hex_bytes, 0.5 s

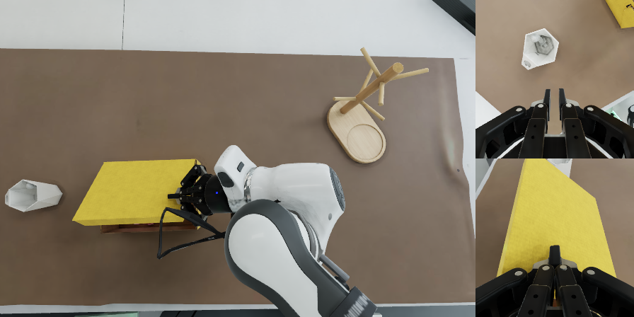R -128 549 0, -84 55 -4, -3 3 100, 0. L -548 508 -56, 0 100 0, 79 0 -61, 14. Camera 751, 2 99 15, 100 -2 0

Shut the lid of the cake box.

66473B9427FF804802FFD800800800800800800D71
